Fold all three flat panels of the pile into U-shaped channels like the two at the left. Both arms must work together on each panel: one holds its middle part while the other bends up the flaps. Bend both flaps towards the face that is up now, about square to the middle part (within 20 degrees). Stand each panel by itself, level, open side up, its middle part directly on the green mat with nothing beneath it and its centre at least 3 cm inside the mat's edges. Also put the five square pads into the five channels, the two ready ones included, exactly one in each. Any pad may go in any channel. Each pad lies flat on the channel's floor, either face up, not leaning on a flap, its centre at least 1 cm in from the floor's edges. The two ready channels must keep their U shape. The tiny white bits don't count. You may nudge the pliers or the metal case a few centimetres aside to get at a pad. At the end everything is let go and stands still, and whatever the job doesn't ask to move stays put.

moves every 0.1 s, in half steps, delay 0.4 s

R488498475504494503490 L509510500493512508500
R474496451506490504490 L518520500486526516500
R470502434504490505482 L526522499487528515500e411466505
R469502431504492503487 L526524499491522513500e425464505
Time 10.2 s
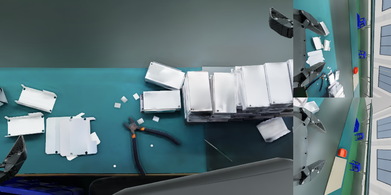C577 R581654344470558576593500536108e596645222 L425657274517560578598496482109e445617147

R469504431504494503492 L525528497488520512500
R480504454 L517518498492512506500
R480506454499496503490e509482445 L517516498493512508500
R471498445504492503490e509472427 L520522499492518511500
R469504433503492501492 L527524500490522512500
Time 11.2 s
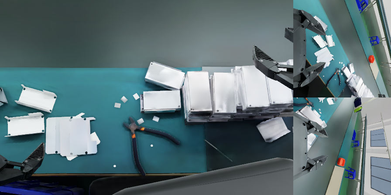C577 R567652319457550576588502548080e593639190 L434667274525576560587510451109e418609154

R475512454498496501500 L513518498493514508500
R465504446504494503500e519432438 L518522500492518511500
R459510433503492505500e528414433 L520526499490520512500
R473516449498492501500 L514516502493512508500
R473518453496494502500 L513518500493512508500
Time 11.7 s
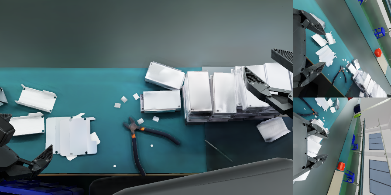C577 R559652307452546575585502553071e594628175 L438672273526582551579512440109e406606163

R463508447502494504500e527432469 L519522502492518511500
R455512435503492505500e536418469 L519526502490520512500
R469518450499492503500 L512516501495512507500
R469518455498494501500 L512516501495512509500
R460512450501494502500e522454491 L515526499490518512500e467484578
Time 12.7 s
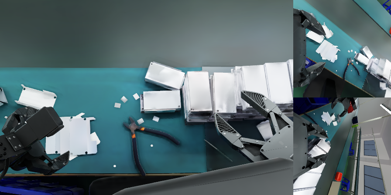C577 R542654284442538572578501563071e603601159 L447683273523593530556513418109e389604192

R466516463500494504500e511492504 L509516505495512509500
R466520466500496504500e511502508 L513516505495512507500
R454524460504494503500 L510524502490516512500
R444528454503492505500 L514528502490520512500
R465518473502494504500 L509518505495514507500
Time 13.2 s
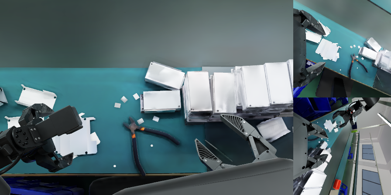C577 R532658273436535569574501568071e604596158 L449689273518596521543512410109e387605207

R464524480502494504500 L505520502495512507500
R454532478504494503500 L505526502492516511500
R450536475504494503500 L509528500490518512500
R464522484504496503500 L504518503495514509500
R472524493502496504500 L501516502496510506500
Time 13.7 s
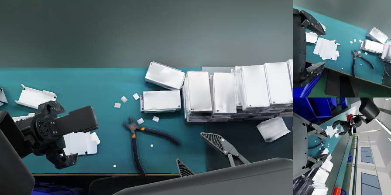C577 R522663264432532566570501572071e604599159 L452695273512599512530508405109e390609219

R475526499502496504500e502536521 L500518500495510507500
R476526501504496503500e504534522 L504516503495510507500
R478518500 L502512504496508506500
R482516500503496501500 L499510503497506504500
R487512500 L498508501497504504500
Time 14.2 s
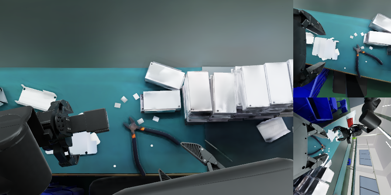C577 R512671259428529563566501575071e601606161 L453700272505600505518504402109e392610228

R489510501 L501506502499504503500
R491508500 L501504502
R492506502e506512513 L500506500499504503500
R492506502501498502500e509512514 L501506502
R492508497 L501504502498504501500
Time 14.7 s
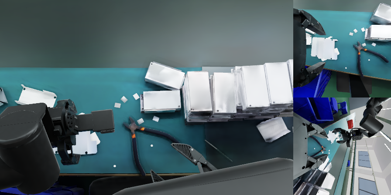C577 R508676259426527562564500577071e601613164 L453703273502600501511501401109e394611233

R493508499 L500504500
R496504500
hold
hold
hold
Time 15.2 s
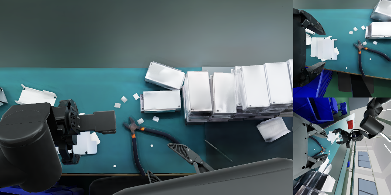C577 R506678259425526561563500577071e601615166 L453704272500600500509500400109e395611235

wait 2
L500504500
L500508500
L502510499
L502510499
L502510499
L499510498
L500510500
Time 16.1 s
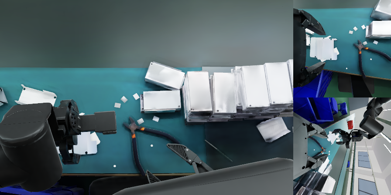C577 R506678259425526561563500577071e601615166 L453706273500600500508500400109e395611235

L500510500
L501510502
L501508502
L501508502
L500510500
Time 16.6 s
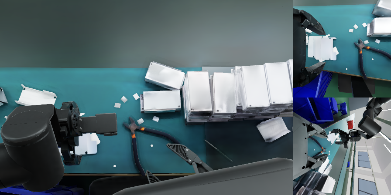C577 R506678259425526561563500577071e601615166 L454708272500600500508500400109e396612235

L500508500
L500508500
L501506502
L501504502
L501504502
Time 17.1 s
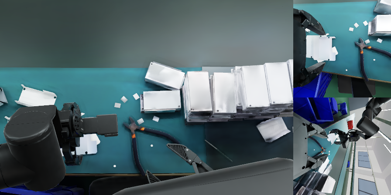C577 R506678259425526561563500577071e601615166 L454711272500600500508500400109e396613234

hold
L501502502
L501502502
L501504502
Le504510494
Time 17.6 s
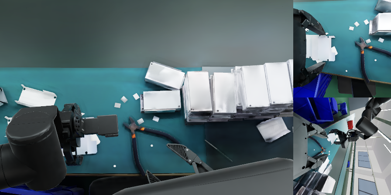C577 R506678259425526561563500577071e601615166 L454712272500600500508500400109e397614234

Le504510494
L501502497
L501502497
L501502497
L500502500
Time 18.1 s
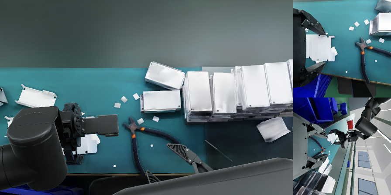C577 R506678259425526561563500577071e601615166 L454713272500600500508500400109e397615233

L500500500
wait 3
L500494500500500500494
L500490500500500500494
L498488501500500500489
L496488502501500502491
L496492502501500502485
L498496501500500500488
L498498501500500500491
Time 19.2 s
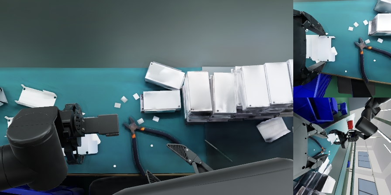C577 R506678259425526561563500577071e601615166 L454712272501600500508500400105e397615233

L498500501500500500491
L498500501500500500491
L500498500
L500486500
L498476501503500501490
L499452503
L500434500
L501456506
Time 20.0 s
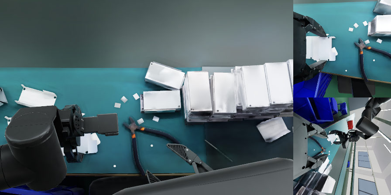C577 R506678259425526561563500577071e601615166 L454711272500600500508500400098e396614234

L499486507
hold
hold
hold
hold
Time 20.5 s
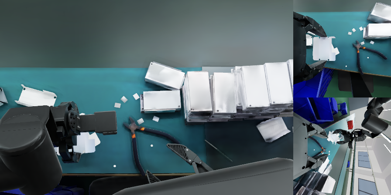C577 R506678259425526561563500577071e601615166 L454701272500600501508500400098e394610235

Le498480523
Le497458544
L498494510e499448552
L498492514e504444554
L494492519e505436556
L488490526506500504490e508430558
L486488531509500505490e513424558
L486490531511498504490e515418559
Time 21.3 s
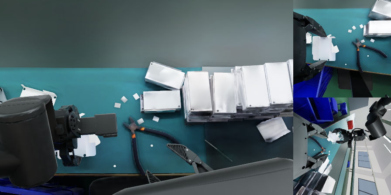C577 R506678259425526561563500577071e601615166 L455702269501600498509498400098e394603241

L490494516505498502490e523406566
L490494512e532394576
L483492515504496505490e538392573
L472490520505492506490e538402559
L468490522506490508490e538414546
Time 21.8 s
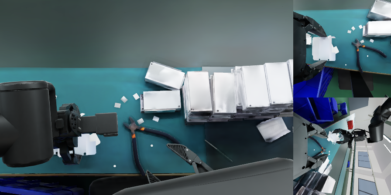C577 R506678259425526561563500577071e601615166 L455701271501600499507499400098e396594250

L468490520506490508490e528436531
L467490523506488508490
L468490522507486505490
L480492514504492505490
L489496505501494502490
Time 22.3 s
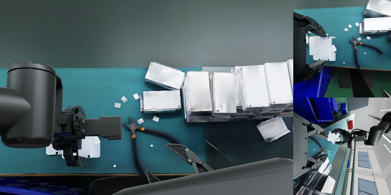C577 R506678259425526561563500577071e601615166 L458702269503600498503497400098e403578263

L493498503
L495498503
hold
hold
hold
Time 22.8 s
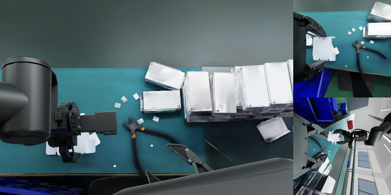C577 R506678259425526561563500577071e601615166 L454701272500600500508500400098e405574264

hold
L503492512500486500490
L505486524500470500490
L508482539503464501490
L507482537502464499490
R477514511 L509482536502464499490
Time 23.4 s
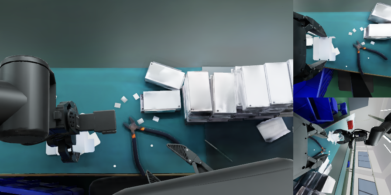C577 R506678259425526561563500577071e600615166 L454700272500600500511500401098e405573264

R455530522 L506482535502464499490
R444530532e472556534 L506484530502472499490
R441528535e477556540 L505486524500476500490
R439526534 L506488522500478500490
R456516524 L504492518502486499490
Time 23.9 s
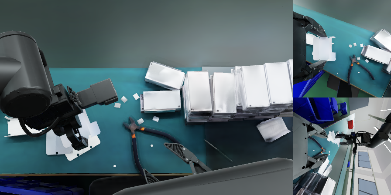C577 R503680260425526561563500577071e598618167 L455696280500600500542500409098e404574264

R458514527 L504492518502486499490
R448518534e483544548 L505488520500480500490
R440516540e482550560 L505486524502478499490
R455510526 L505490520502484499490
R456508528 L503492516502484499490
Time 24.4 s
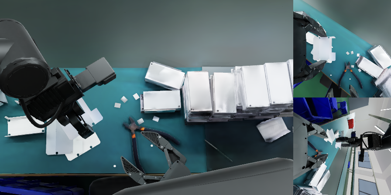C577 R490686268425526561564500577071e590630174 L456693285499600500559500419098e405573264

R449510536e476534552 L505490520502480499490
R440506545e476540565 L507486523501478497490
R455504531 L502490519502486499490
R456502533 L501494511
R453506536e478524555 L502498504
